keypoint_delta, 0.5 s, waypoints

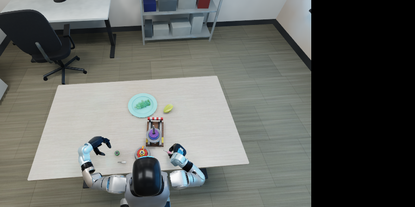R 86 1147 378, -74 62 24, 38 11 92, 14, tips -53 71 112, -48 90 118, -62 49 36. L -324 1072 371, 50 81 -32, 51 3 86, 43, tips 4 55 125, 4 107 131, 42 42 54. Camera 1215, -1 83 56, 100 1 0

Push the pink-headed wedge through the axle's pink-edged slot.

R520408659506497417477494395t500500500i500501500 L500500500502500504497500495t500501500i500499500m500500500
